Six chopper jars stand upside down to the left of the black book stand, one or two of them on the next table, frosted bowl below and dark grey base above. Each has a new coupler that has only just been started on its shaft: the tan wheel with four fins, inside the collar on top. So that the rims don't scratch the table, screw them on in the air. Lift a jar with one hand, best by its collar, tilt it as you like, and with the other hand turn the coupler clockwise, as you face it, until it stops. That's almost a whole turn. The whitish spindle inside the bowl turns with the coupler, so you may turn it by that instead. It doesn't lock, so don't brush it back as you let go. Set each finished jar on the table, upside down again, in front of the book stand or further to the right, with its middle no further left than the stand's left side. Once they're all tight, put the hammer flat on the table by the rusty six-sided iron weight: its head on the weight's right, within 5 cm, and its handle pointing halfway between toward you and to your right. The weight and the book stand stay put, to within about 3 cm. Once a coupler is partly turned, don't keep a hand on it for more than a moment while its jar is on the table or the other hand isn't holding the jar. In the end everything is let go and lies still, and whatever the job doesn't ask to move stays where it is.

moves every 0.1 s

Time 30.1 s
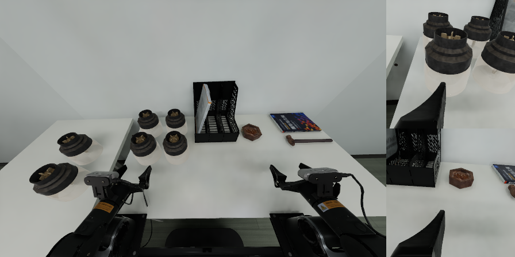C547 R583605299502535594600493501100 L440604299512532594599490490100

R494484503503498504460 L499497504498499501500
R489467506507496508460 L498494508496498501500
R473447509509491520460 L493483527490496504500
R460434511510487531471 L489470544486494505500
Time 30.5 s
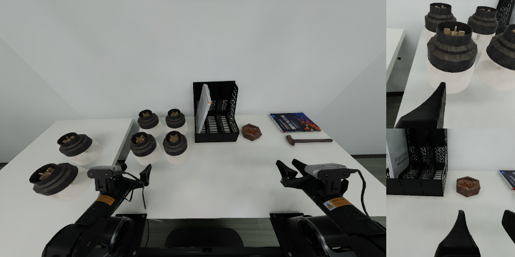C547 R578595301492530595600505507047 L439604302508544590600493494100

R450432509506483540484 L485460562483494506500
R445434507502481546495 L482458571481494507500
R442438501495480550500 L486465557485497505500
R440441498490479552500 L490475538488498502500
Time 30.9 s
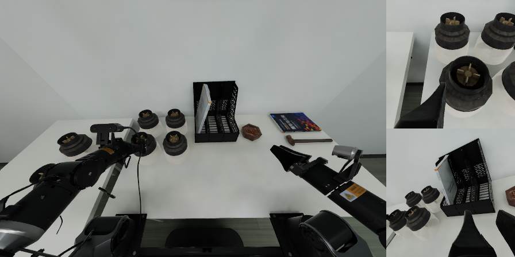C547 R558575302458517589581553528036 L434590322500559580600500501100

R439444492482478552500 L495489518492499501500
R439447488477477552500 L498496508495500500500
R439451482469477551500 L500500503
R440454478463477550500 L500500502
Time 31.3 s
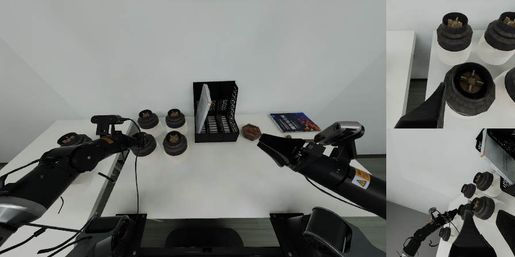C547 R537559296428507569529593521036 L433589325499564577600501501100

R451464479465481540500 L500499502
R461472482469485530500 L500499503
R479483490482492517500 L500499502
R490490497492497509500
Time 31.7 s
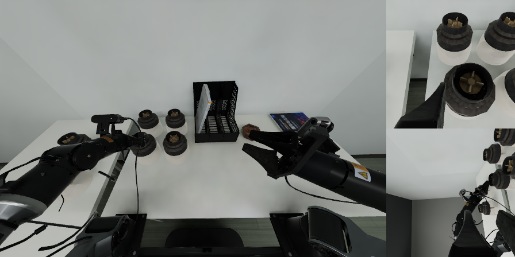C547 R525551290416502554497600492036 L433589325499564577600501501100

R497494501498500504500
R499495503
R499497502
R499497502
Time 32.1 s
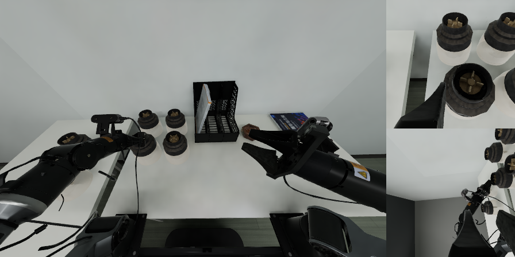C547 R525550290416501555495599491036 L433589325499564577600500501100

R500497501
R500497501
R500498501
hold
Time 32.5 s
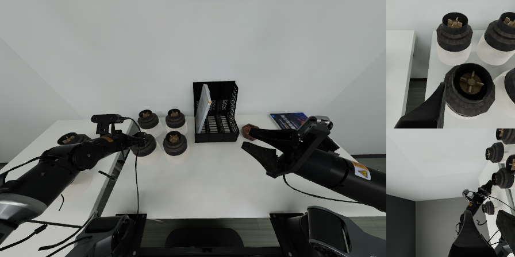C547 R525550291416500555494599491036 L433589325499564577600500501100

hold
hold
L499508506
L497516513500499500500
L496529520
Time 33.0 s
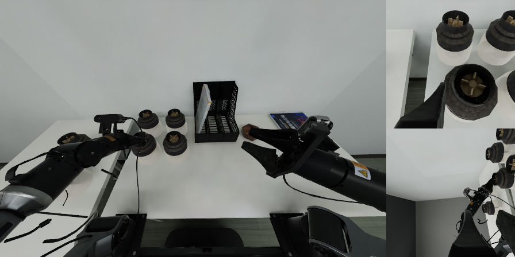C547 R525550291416500555494599491036 L433590327499565576600500501100

L496540523502498500500
L497536518502499500490
L499526513502499500490
L501513507502500500463
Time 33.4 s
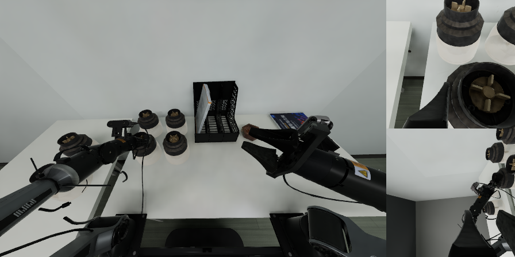C547 R525550291416500555494599491036 L431603334498566575600500503084

L501505503502500500467
L501503500501501501482
L501503499500501501483
L501504499500500500483
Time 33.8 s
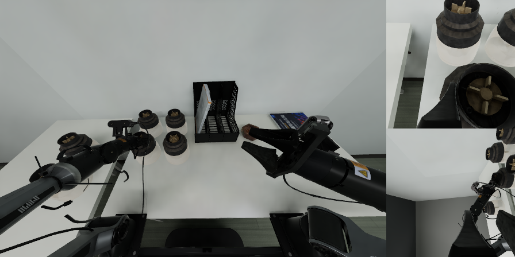C547 R525550291416500555494599491036 L431603335498565576600500503076

L501504498
R500500500492500504500 L501493499
R500500500485500509500 L501482499
R500501499471499518500 L499457492499498499490
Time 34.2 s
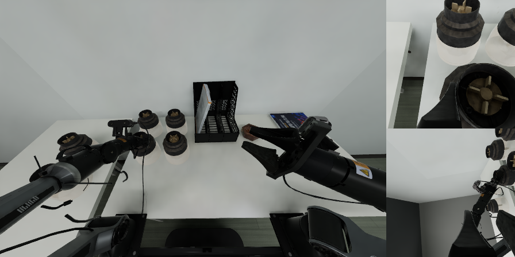C547 R525549291416500555488598482036 L431603334498567574600500503076

R499503499460499524500 L497432486500497498490
R499503499454499528500 L498410479502494494490
R499502499452499530500 L501399476504492490490
R499502498452499530500 L516402470503492478490
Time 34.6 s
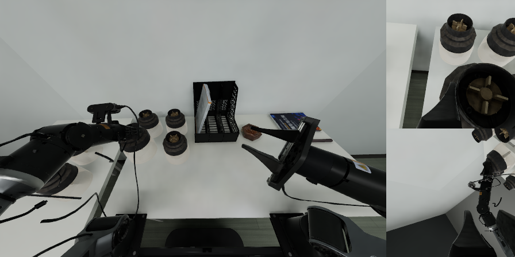C547 R525550291416501555461569439036 L432580327499571571599493508076

R499502498452499530500 L530409467502492468490
R499502498452499530500 L553428468499495457490
R499501498452499530500 L570444470496498449490
R499501498460499525500 L577460472493501447490
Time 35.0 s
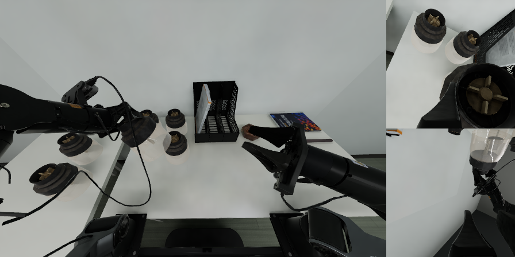C547 R525550291416501554446515417036 L447562319526570567585450518076

R499501498467499521500 L580467473492503447490
R499501498480499512500 L580470474491505449490
R500501498489499506500 L579474474490506450490
R500501499495499503500 L573477477489507452490
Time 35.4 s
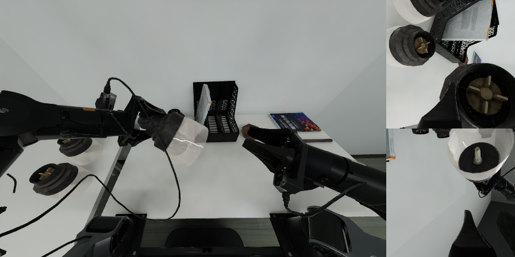C547 R525550291416501554446490416036 L473558311564555554549417525076

L567477479488506454490
L551476485492504464490
R498501497 L537476490495503472490
R498501497 L520477495499500483490
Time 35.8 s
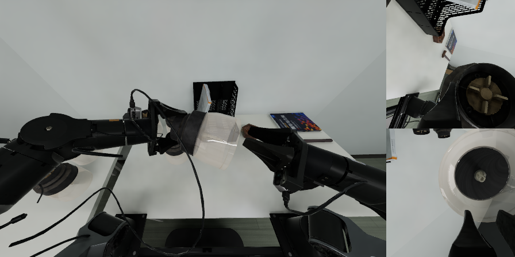C547 R525550292416501555446489417036 L490557307582535545520408533076

R499501498 L509481498501499490490
L503483499502499494490
L501485498501499495490
L502485497501500495490
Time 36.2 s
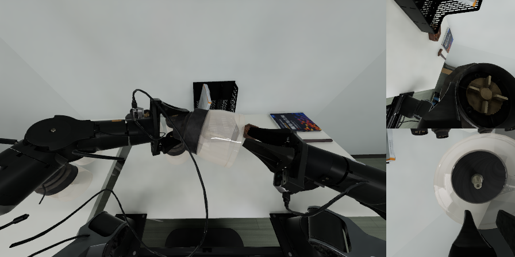C547 R525550291416501554446488416036 L491556307583532545518407533076

L502485498501500495490
L501486498501500496490
L500488498502500497490
L500491498
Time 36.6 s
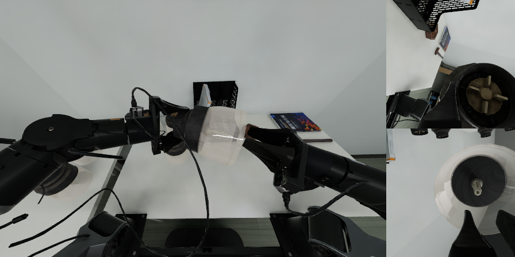C547 R525550291416501554446488416036 L491554307584530545515407534076

L500494498
L499496499
L499497499
hold
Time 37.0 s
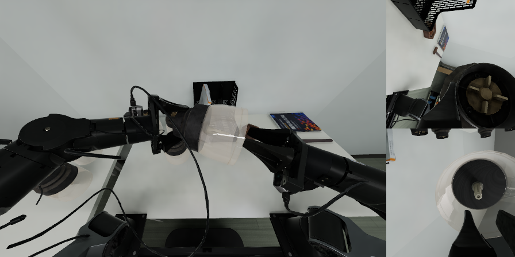C547 R525551291416501554446488416036 L491553306584528546514407533076

hold
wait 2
L507500499499503500490
L514499499499506500490
L530497498499513500490
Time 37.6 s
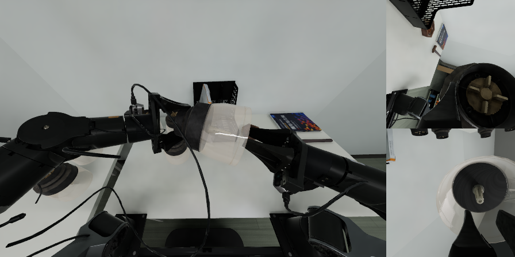C547 R525551291416501554446488416036 L494551306586527543514406531076

L544499498498519500490
R500499500501500500492 L541500498497517500490
R500499500501500500492 L532502498497514500490
R500499500501500500468 L518503497498508500490
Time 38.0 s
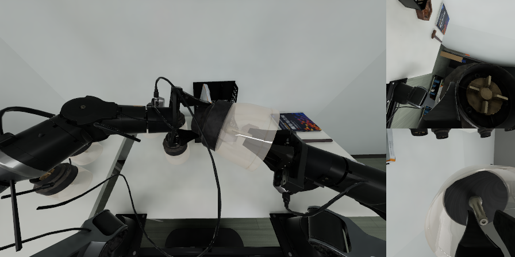C547 R525551291416501554446487417022 L505550306592527529518407531076

R500500500501500500471 L510504497499505501490
R500500500501500499486 L505505497499503501490
R500500499501500499489 L505505497498503501490
R500500499500500500489 L505505497498503501490
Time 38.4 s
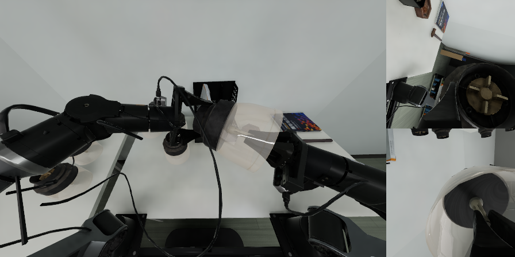C547 R525551291416501554446488417012 L506549306592527528518406530076

R500500500500500500489 L505505497498503501490
R500500500513500491490 L504505497498503501490
R499500499527500482490 L503504497
R499499498554499465490 L503503497
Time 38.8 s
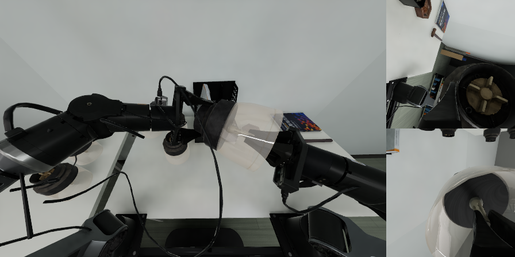C547 R526551292417501555445509417012 L506550307592527527519407531076

R499499498575499452490 L502503497
R498499498595499438490 L502503497
R497500497607499430490 L502503497
R497501497614499425490 L502503497
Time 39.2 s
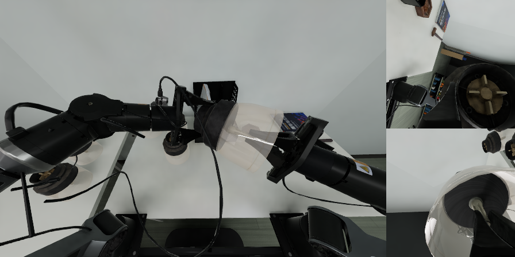C547 R526549292418499557486597481012 L506550307592527527519407531076

R496502496616500423490 L501503497
R496504496616500422490 L501502498
R496505496616500422490 L501501498
R497505497616501423490 L501501497
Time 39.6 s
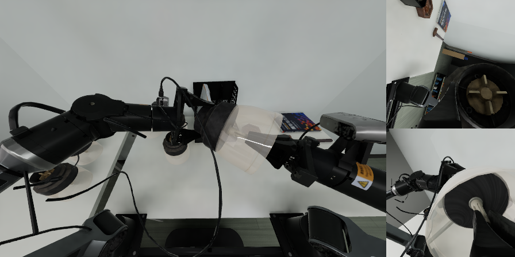C547 R525549290417498555553523581012 L507551307592529526521407530076

R497505498616501423490 L500500497
R498504499616501424490 L500498497
R498503500616500424490 L500498497
R499501501612500428490 L500498497
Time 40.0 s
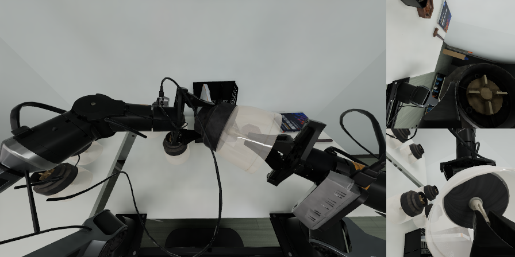C547 R525551290415499553513403519012 L507551307592529526521407530076

R499500501608500431490 L500498497
R499499501592500441490 L500499497
R499498500578499450490 L500499497
R498497499559499462490 L500500497
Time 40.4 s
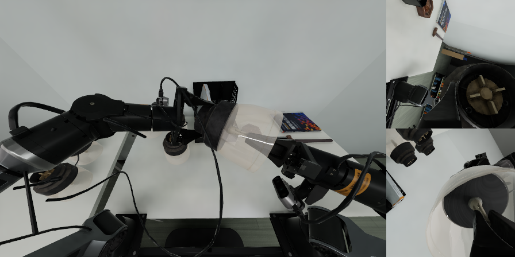C547 R526552291416501554454445430012 L507551307592528526519407532076

R498497499545499471490 L500501498
R498497499532499480490 L500501498
R498497499526499483490 L500501498
R498498499519499488524 L500502498
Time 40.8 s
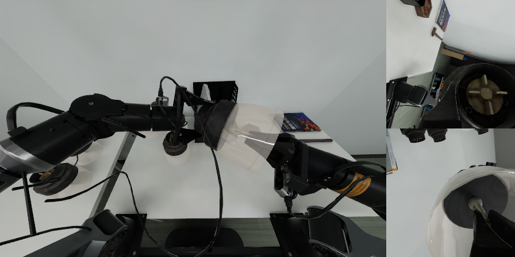C547 R526551291416501555447475419012 L507550307592527526519407530076

R497498499513498492525 L501503498
R497498498507498495517 L500503499
R497498498503498498500 L497502505502498501490
R497498499 L497502508503497501490
